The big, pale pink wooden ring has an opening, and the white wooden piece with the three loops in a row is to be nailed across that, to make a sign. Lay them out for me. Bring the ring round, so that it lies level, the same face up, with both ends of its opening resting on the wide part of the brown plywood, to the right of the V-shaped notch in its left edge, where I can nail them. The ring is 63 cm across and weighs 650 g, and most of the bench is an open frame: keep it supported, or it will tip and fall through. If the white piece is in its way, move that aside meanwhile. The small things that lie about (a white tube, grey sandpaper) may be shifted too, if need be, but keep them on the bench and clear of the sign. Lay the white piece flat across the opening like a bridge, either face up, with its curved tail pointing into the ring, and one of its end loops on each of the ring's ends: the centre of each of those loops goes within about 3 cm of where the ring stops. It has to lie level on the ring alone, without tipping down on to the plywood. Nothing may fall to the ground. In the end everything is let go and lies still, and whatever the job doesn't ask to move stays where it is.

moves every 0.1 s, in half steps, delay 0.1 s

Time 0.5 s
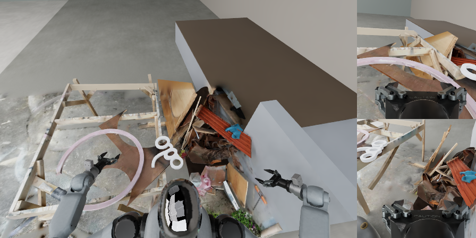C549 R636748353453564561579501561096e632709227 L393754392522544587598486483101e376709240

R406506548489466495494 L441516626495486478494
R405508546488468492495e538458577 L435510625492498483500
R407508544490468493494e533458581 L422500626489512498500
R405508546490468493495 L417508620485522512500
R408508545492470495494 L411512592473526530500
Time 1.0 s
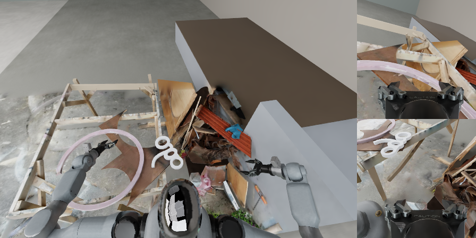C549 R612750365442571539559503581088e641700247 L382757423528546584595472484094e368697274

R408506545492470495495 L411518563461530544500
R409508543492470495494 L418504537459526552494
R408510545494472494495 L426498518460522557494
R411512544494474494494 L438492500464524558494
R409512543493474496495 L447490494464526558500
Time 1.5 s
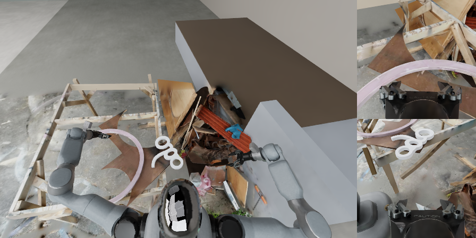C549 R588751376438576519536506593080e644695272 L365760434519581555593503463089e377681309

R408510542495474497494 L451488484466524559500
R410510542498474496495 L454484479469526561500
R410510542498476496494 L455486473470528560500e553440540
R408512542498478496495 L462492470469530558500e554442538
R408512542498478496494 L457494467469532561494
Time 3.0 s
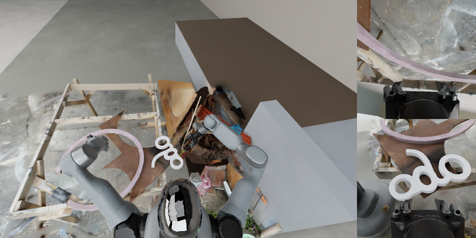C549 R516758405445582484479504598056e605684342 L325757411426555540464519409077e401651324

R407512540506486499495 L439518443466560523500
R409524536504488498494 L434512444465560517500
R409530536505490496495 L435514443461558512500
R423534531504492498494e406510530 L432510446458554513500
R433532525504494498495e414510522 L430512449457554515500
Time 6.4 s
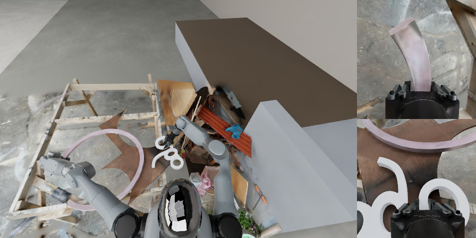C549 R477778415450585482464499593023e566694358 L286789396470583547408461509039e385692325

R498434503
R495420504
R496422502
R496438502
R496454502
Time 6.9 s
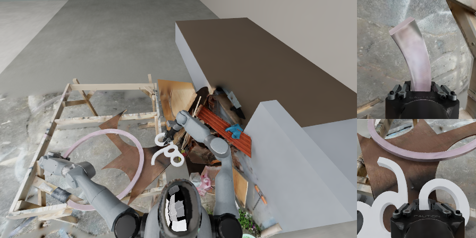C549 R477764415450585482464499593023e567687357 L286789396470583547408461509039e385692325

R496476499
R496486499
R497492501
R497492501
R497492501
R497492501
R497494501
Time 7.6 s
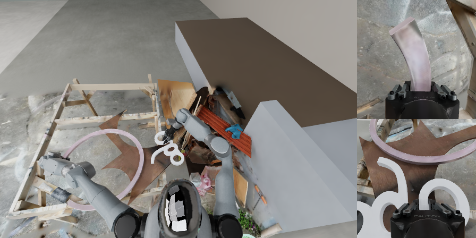C549 R477760415450585482464499593023e567685357 L286789396470583547408461509039e385692325

R500496500
hold
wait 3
L503494488499496497490
L506488476500490493490
L516492446500476486490
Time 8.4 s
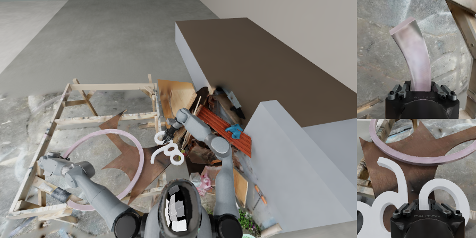C549 R477760415450585482464499593023e567685357 L286788395470583547408463507039e385689325

L526500424499466480490
L548504409501456472490
L561504404505452470490
L576502409508452469490
L583504411508450469490
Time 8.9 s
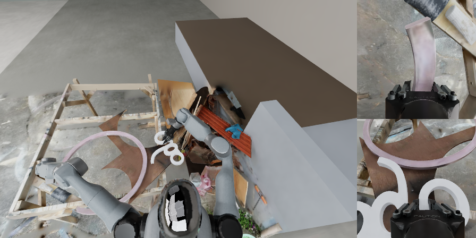C549 R477760415450585482464499593023e567685357 L294786374472588538405481474040e386669320

L591500423511450472490
L594498430513452477490
L596500434509452487490
L597500437503450495490
L603498445501452496490
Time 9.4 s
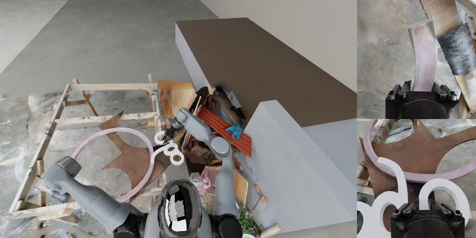C549 R477760415450585482464499593023e567685357 L315786355470589533425499434039e392649311

L605498449499452497490
L605498457501452498490
L609498461501452498490
L610498467501452498490
L611496473500452500490
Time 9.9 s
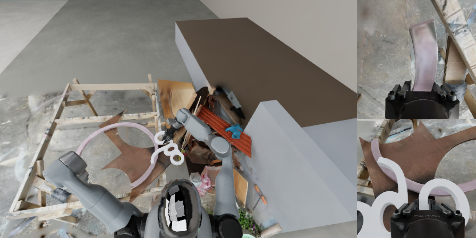C549 R477760415450585482464499593023e567685357 L341785343460590518460501408040e403637310

L610494481500458500490
L610494489498462499490
L609494498498470499490
L610492503500478500490
L609494512500488500490
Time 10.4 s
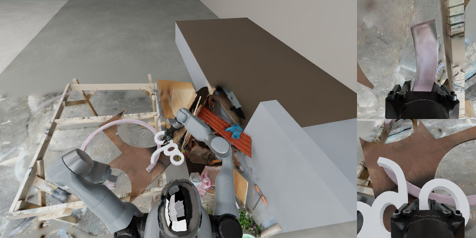C549 R477760415450585482464499593023e567685357 L369784340456590503494500400040e409632310

L608494521500494500490
L603496532
L600498537501502498473e561496552
L582502539501502498487e574494555
L563500539502504501488
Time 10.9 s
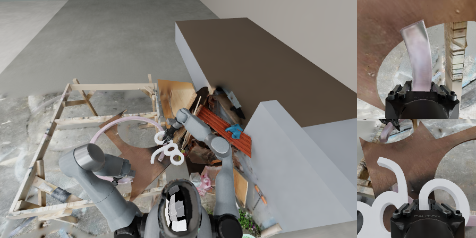C549 R477760415450585482464499593023e567685357 L396783345457590500500500400035e417631317

L540500531
L528500526e555494526
L510516514502500501507e557504537
L498530511
L497522505500500500514
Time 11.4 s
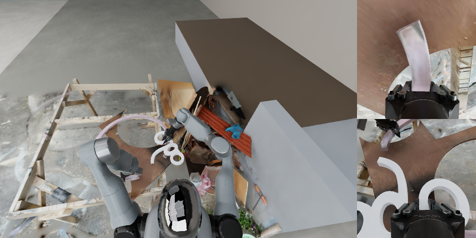C549 R477760415450585482464499593023e567685357 L404786350456590501498500400035e429632326

L499506504e509504508
Le511498502
L497500501502500501493
L498500499502500501490
L498500496500500500493
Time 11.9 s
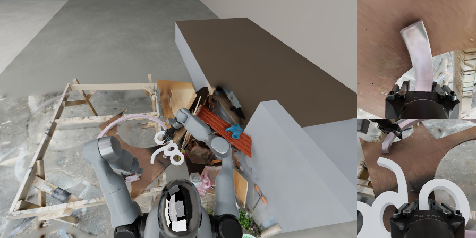C549 R477760415450585482464499593023e567685357 L404787351456590502498501400043e430633328

hold
hold
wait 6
R498500496500504500490 L500490500500500500508
R496500495500510500490 L500480500500500500508
R492500487499520502490 L500452500499500502506
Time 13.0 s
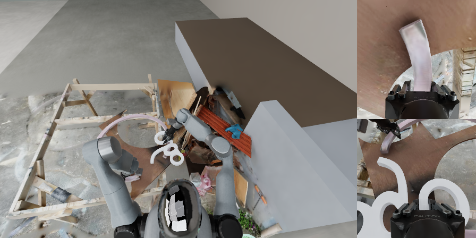C549 R477760415450585483467499594023e569685356 L403786351456590502498501400043e431632326

R490500479499528504490 L501432496e531450446
R489500466498536506490 L500414500e529442423
R482500457498544506490 L498406496
R480502451501546506490 L468416494500500500513
R479506445501546506490 L439432487500500500513e472472415
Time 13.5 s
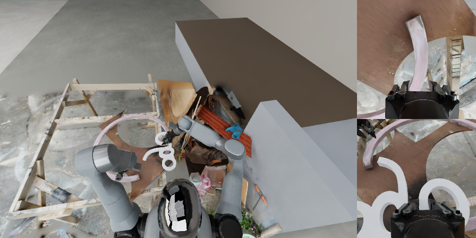C549 R474759412443582503502498600023e585684353 L403767351456590502498501400048e435620311

R480510444499546504490e536460478 L416458478500498500509e444490432
R481510445500546500490e513440484 L411478480
R489512455503548495490 L404486475
R490516453501546496490 L402486479
R484518449497546498490e471480507 L411488482e463506473
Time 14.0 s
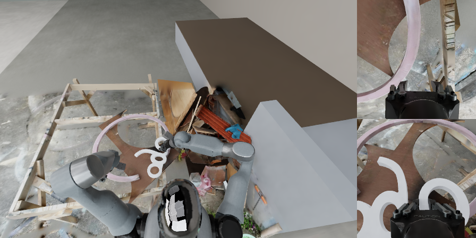C549 R471760403449581529547498588023e592679349 L381758346456590502497501400059e427617296

R480518454498548496490e446460513 L421488486e463508476
R486518460500548493490 L447492489
R486522462499546494490 L465494491
R486520467498538496490 L486498496
R485518471497530498490 L494498498
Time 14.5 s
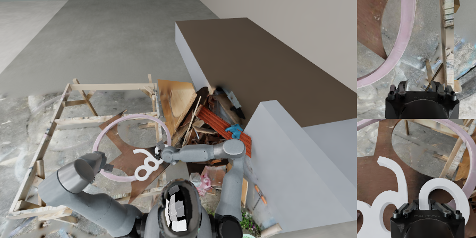C549 R468765394469583546581498559023e580676353 L367756343456590502498501400059e421618292

R492514483497520498490
R495510489498512499490
R497504501500508500490e494526506
Re499526504
hold
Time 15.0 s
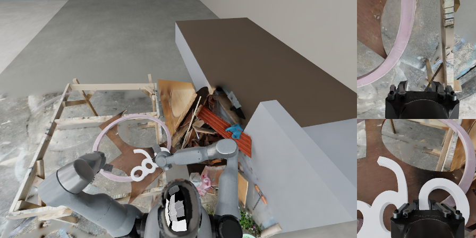C549 R466767390476584548588498547023e573679355 L367756343456590502498501400059e421618292

R502500504
R502500504
hold
hold
hold
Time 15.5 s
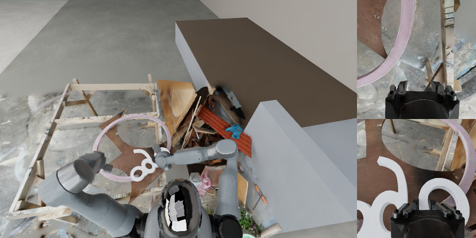C549 R466767390476584548588498547023e573680355 L367756343456590502498501400059e421618292

hold
R500508500
R500516500
R502524501
R500528500e502536504
R501522498498500499505e504538505
R501518496
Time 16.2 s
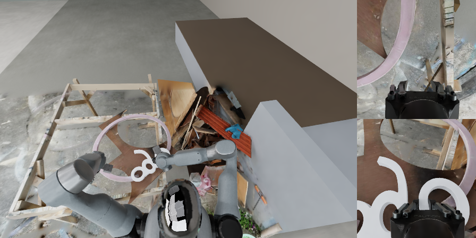C549 R467772391476584548588498547023e573684356 L367756343456590502498501400059e421618292

R499504502500500500516
R501502503500500500516
R500502500500500500512
hold
hold
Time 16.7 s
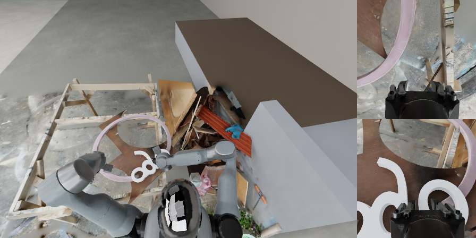C549 R466773391476584548588498547037e574686356 L367756343456590502498501400059e421618292

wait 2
R504490491
R508478484
R515448474
R520426463e528474490
R513430466e524476489
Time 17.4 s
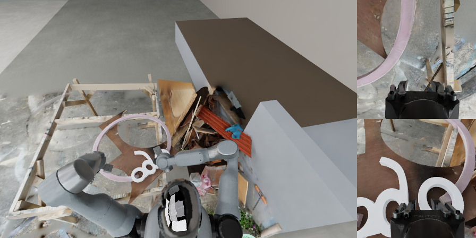C549 R469767387477585548588498547037e576684355 L367756343456590502498501400059e421618292

R510450471
R507474486
R502488497
hold
hold
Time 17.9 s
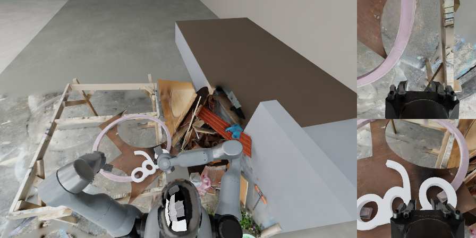C549 R470758382476585548588498547037e579680354 L367756343456590502498501400059e421618292

hold
hold
hold
hold
hold
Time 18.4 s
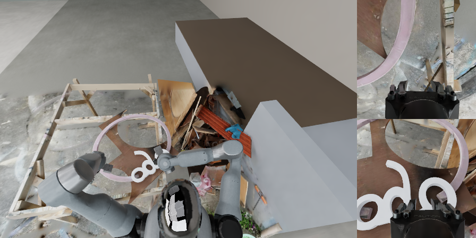C549 R471758382476585548588498547037e579680354 L367756343456590502498501400059e421618292

hold
hold
hold
hold
hold
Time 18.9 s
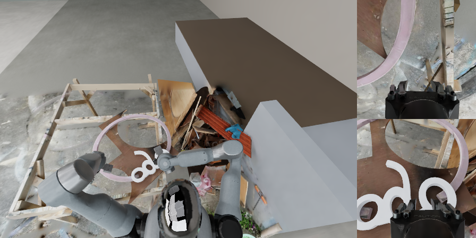C549 R471758382476585548588498547037e579680354 L367756343456590502498501400059e421618292

done
